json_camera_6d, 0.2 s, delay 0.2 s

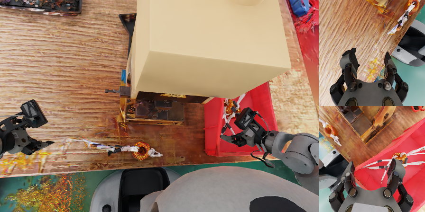R 259 77 777, -65 -24 72, 64 -69 34, 98. L -360 81 643, 30 -8 95, 57 82 -11, 74. Camera 880, 22 -26 -94
{"right": {"position": [0.259, 0.077, 0.777], "rotation": [-0.413, -0.683, -0.603, 0.637, -0.689, 0.345], "gripper": 0.098}, "left": {"position": [-0.360, 0.081, 0.643], "rotation": [0.769, -0.569, -0.289, 0.565, 0.818, -0.107], "gripper": 0.074}}

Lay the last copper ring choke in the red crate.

{"right": {"position": [0.213, 0.107, 0.769], "rotation": [-0.495, -0.569, -0.657, 0.472, -0.811, 0.346], "gripper": 0.098}, "left": {"position": [-0.361, 0.081, 0.642], "rotation": [0.771, -0.568, -0.288, 0.564, 0.819, -0.106], "gripper": 0.075}}
